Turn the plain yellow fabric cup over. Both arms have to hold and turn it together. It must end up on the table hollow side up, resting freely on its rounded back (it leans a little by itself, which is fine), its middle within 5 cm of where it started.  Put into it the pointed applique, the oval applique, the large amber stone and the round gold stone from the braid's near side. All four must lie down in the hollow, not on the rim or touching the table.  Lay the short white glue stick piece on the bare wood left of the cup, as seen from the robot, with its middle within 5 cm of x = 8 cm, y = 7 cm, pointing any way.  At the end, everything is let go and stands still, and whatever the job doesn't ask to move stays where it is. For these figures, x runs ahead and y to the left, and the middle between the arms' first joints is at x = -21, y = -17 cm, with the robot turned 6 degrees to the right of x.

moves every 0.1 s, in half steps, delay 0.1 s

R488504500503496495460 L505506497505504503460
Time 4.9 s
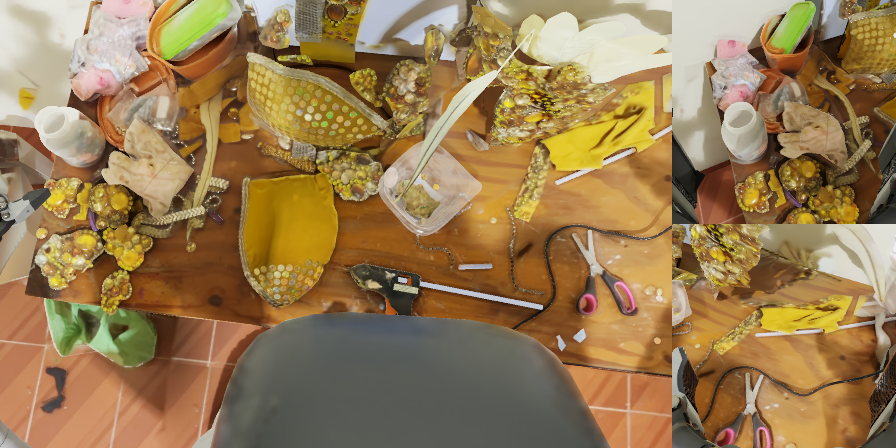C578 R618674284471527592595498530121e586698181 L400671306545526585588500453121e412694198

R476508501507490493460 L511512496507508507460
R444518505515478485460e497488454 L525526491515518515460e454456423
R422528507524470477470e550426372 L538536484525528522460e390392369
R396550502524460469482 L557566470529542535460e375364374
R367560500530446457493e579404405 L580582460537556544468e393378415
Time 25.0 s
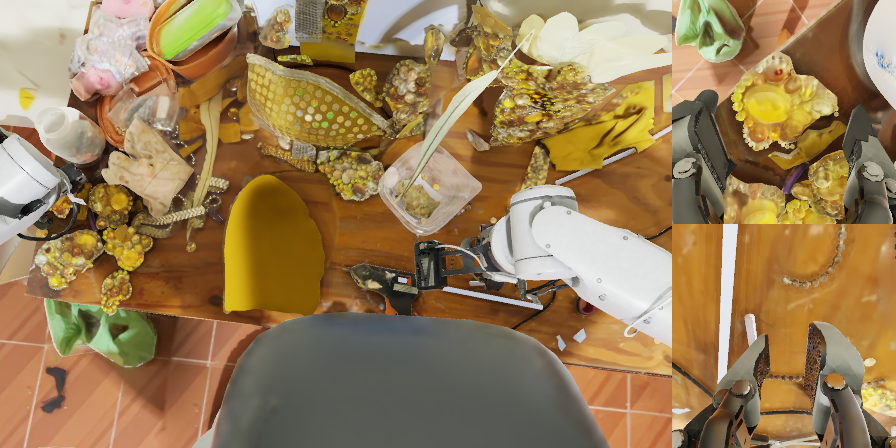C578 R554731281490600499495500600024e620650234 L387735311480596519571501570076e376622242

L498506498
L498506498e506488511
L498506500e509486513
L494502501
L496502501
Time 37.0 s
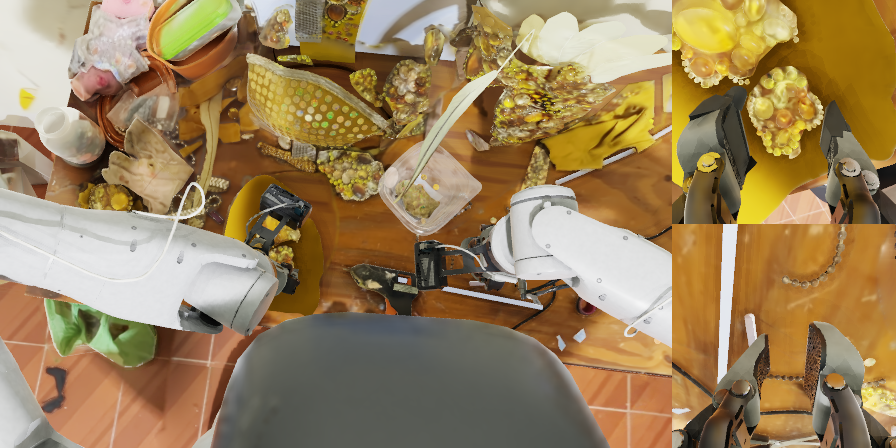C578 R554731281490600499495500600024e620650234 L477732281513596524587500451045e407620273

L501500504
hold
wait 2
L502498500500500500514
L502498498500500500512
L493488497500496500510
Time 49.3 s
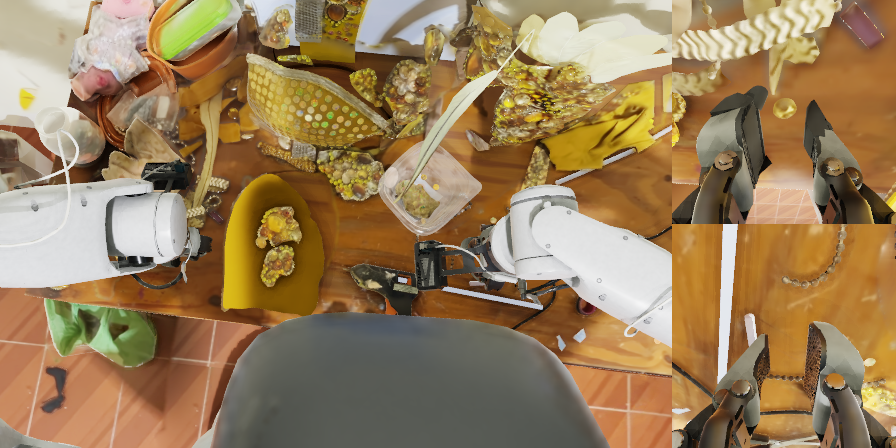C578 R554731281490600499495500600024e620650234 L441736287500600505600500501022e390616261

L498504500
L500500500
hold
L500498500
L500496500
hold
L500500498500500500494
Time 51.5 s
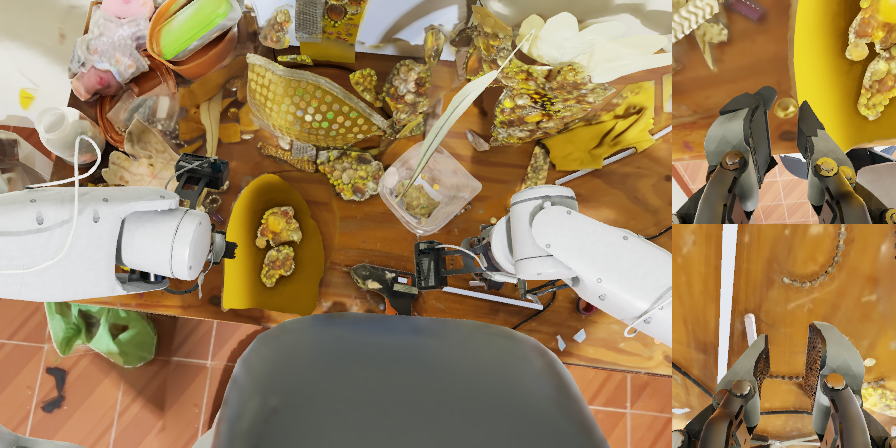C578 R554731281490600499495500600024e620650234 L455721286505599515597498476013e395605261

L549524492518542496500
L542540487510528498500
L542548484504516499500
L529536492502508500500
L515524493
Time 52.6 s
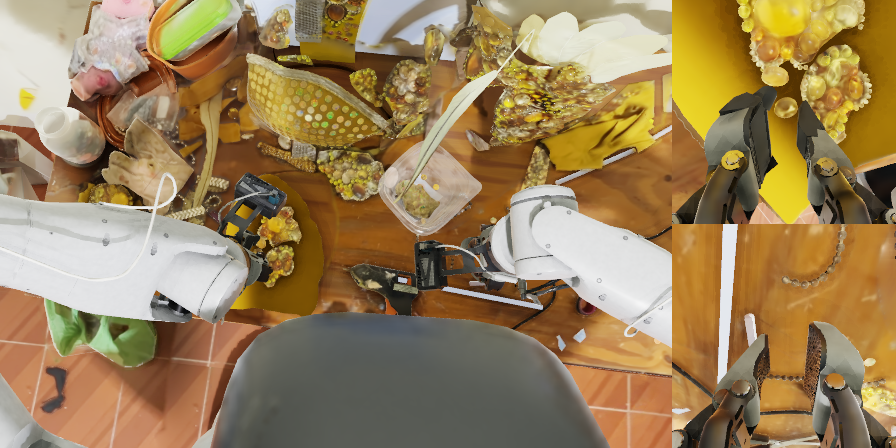C578 R554731281490600499495500600024e620650234 L468730284513596524587500451013e405610270

L500500500500500500512
L498486498500500500508
L496472499
L477454507
L462442512
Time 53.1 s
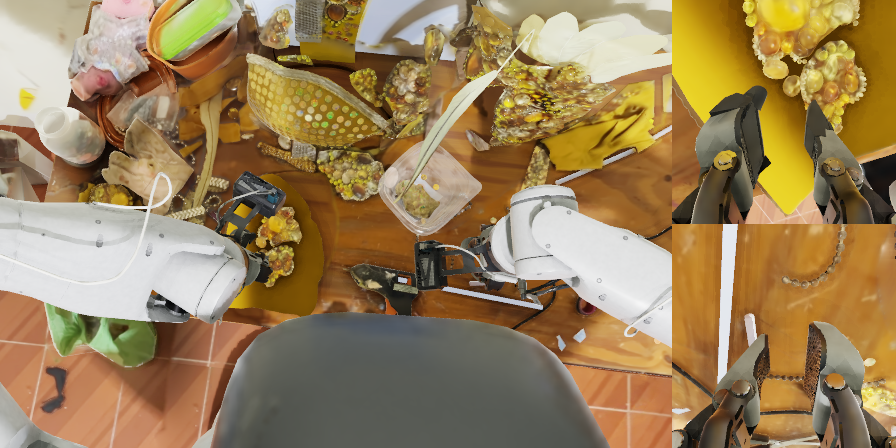C578 R554731281490600499495500600024e620650234 L467726284513596523587500450023e402607267

L431440524
L407444533
L381458536502492500500
L368468532502488500500
L360478524500482502500
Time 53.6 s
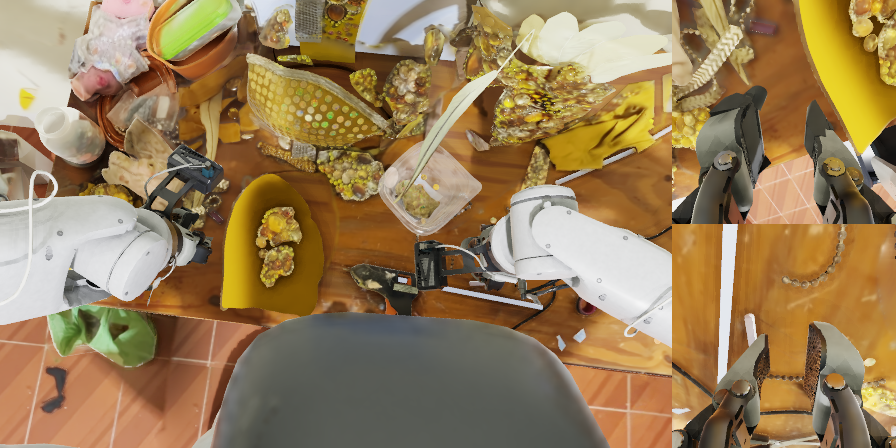C578 R554731281490600499495500600024e620650234 L449714289514596523587500450023e389596250

L359482518498478502500e445512397
L360486512498478500500e462502412
L362486511500476500500
L371488509500478502500
L387488508500482502500
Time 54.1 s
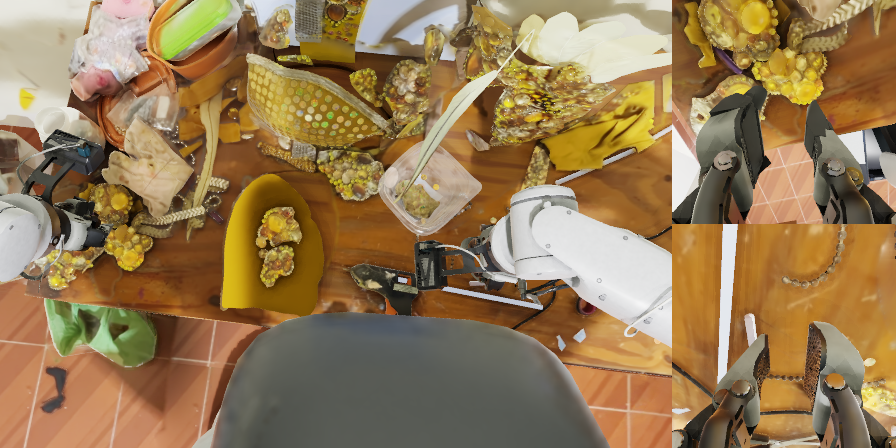C578 R554731281490600499495500600024e620650234 L410710292509597523594499467023e379594227

L422492505500488502500
L450494504500492502500e510484500
L480498500e509488506
L491502498
hold
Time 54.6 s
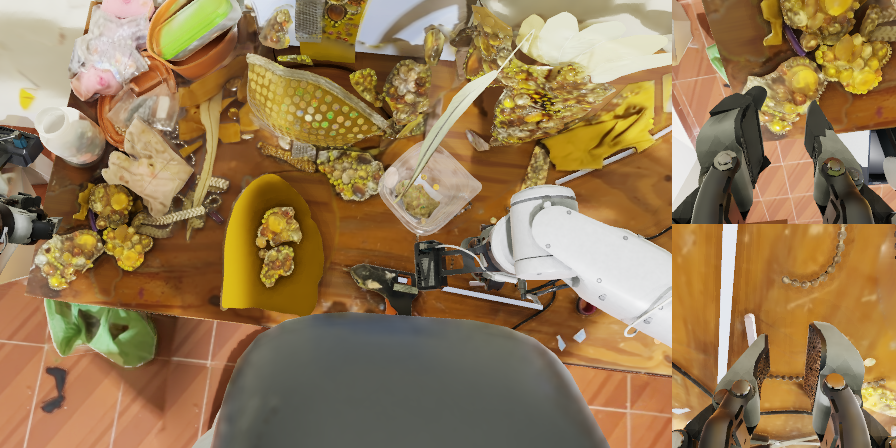C578 R554731281490600499495500600024e621650234 L395709294506597524597501475023e381590225

hold
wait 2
R505498495
R510498490
R518498478500502500500
R524498469
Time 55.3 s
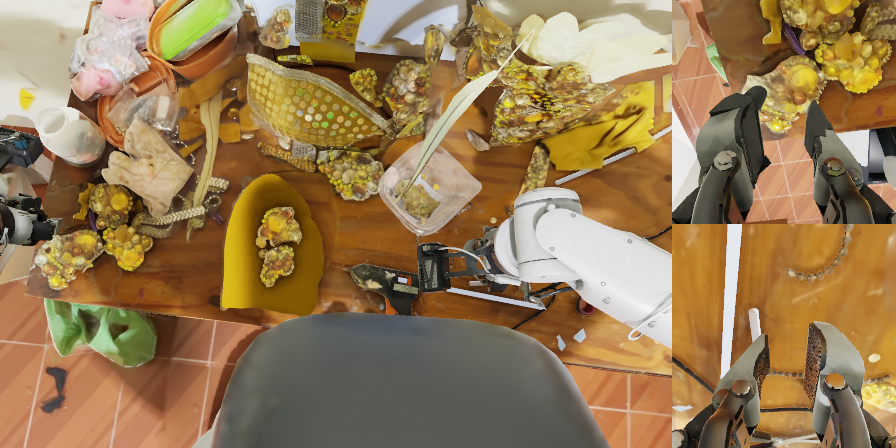C578 R555730279490600500496500600024e622649232 L395709293506597524597500475023e381590225

R523500471498502500500
R516500478
R508500488
R503502493
hold
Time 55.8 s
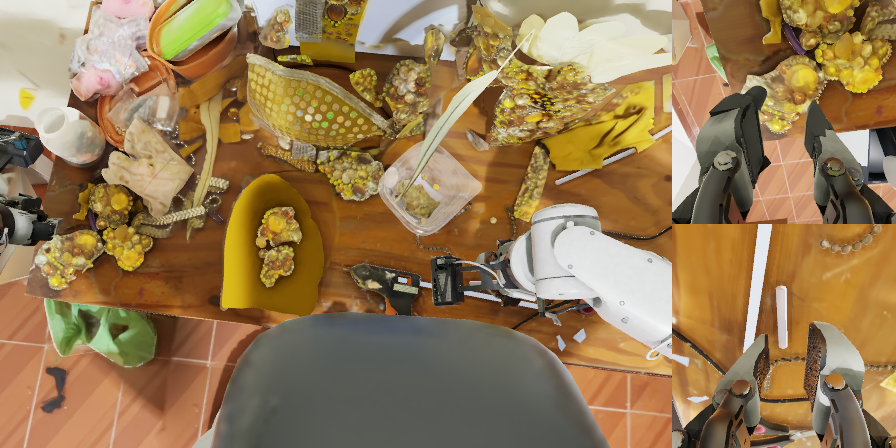C578 R559730275490600499497501600024e625648227 L395709293506597524597500475023e381590225

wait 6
R502502500500498500500
R506504499500496500500
R504508499
R502512500
R502512500
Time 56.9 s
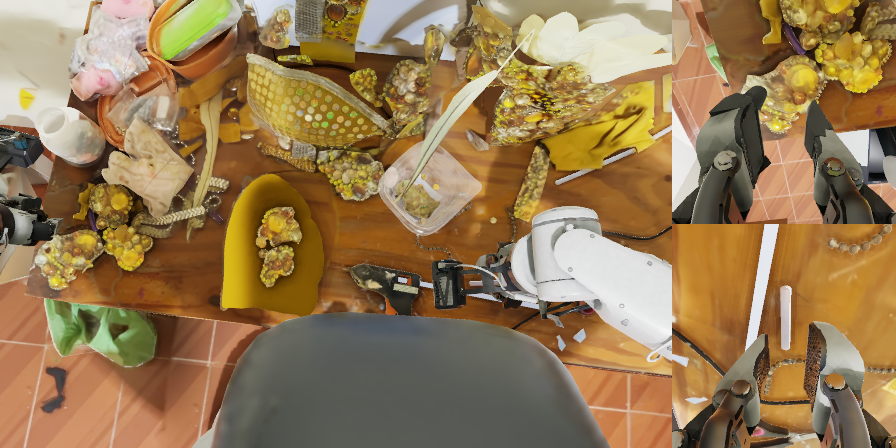C578 R560731274490599499495501600024e625648226 L395709293506597524597500475023e381590225

R500512502
R500512502
R500508500
R500508502
R501510504
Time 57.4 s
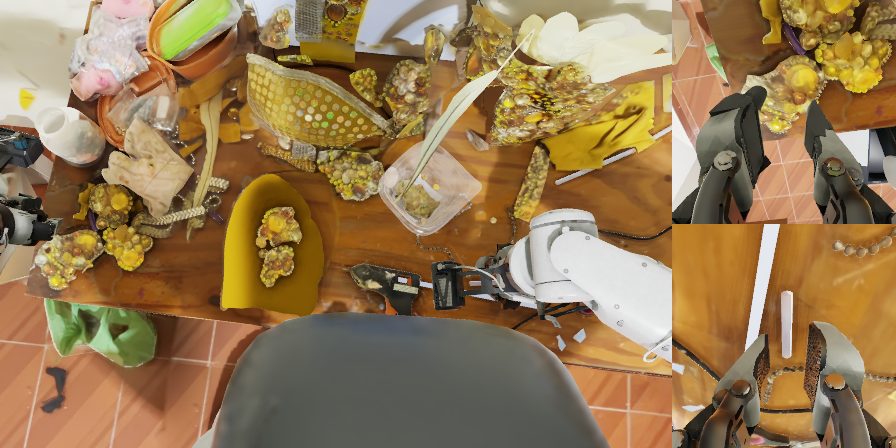C578 R560734274490599499495501600024e625649226 L395709293506597524597500475023e381590225

R500508502
R498506500
R498506502
R500506502
R500506502
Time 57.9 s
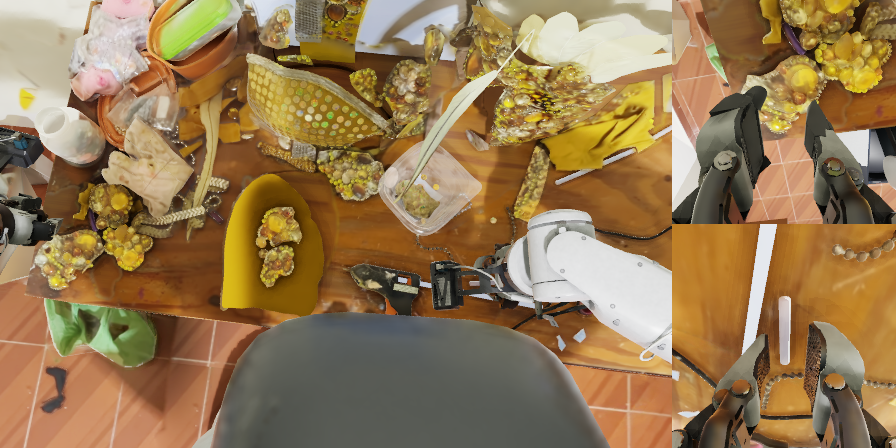C578 R560735274490599499495501600024e624650227 L395709293506597524597500475023e381590225

R500504502
R500504502
R500504502
R500504502
R500506500
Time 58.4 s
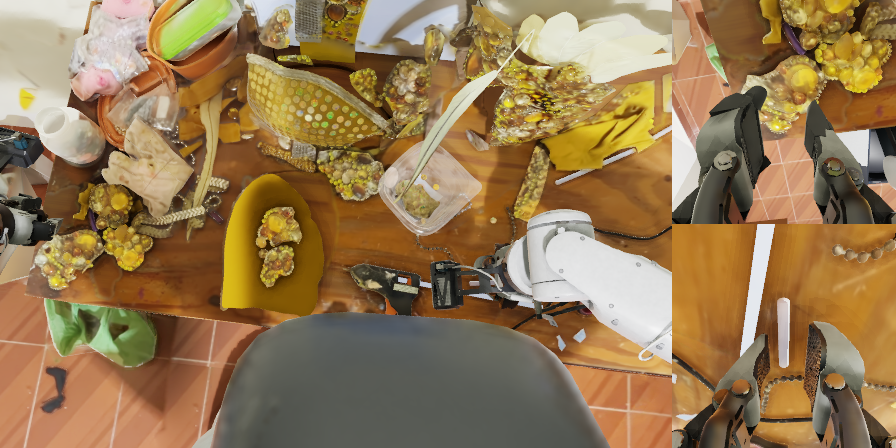C578 R560736274490599499495501600024e624650227 L395709293506597524597500475023e381590225

R500500500
hold
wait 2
R500502502500500500494
R500504502500500500494
R500504500500500500488
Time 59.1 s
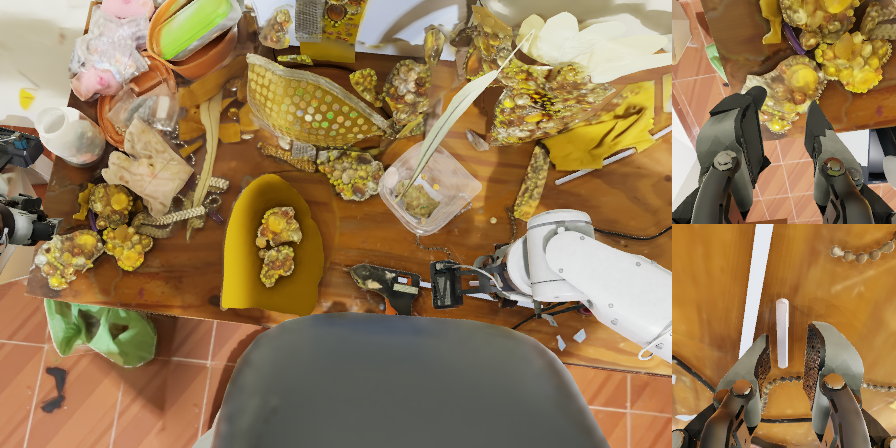C578 R560736275490599499495500600021e624650227 L395709293506597524597500475023e381590225

R500502498500500500489
R500502498500500500491
R500502498500500500494
R500502498500500500495
R500502498500500500495
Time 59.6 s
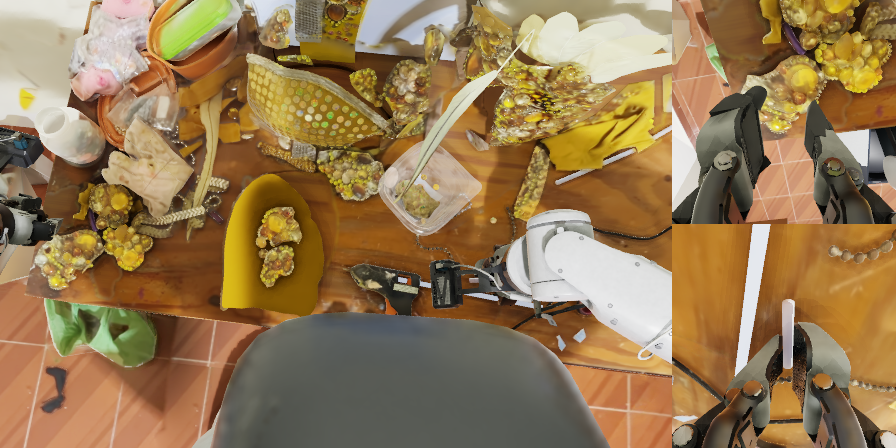C578 R560736275490599499495500600006e624650227 L395709293506597524597500475023e381590225

R500502498500500500495
R498490498500500500495
R496480499500500500504
R482458504
R469442506502502502500
R431440510503506504500
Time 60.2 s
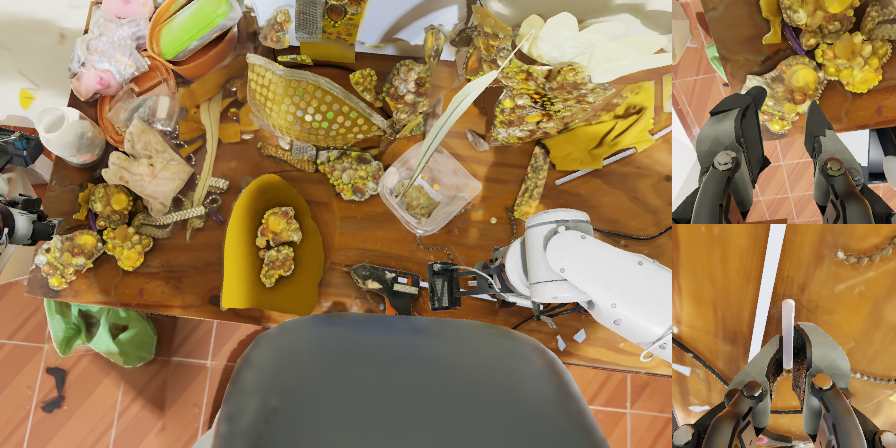C578 R558732273490599498496502600006e623649229 L395709293506597524597500475023e381590225

R404446509503508505500
R371458505504508507500
R356468504504510507500
R345474502504508507500
R345476502504508507500
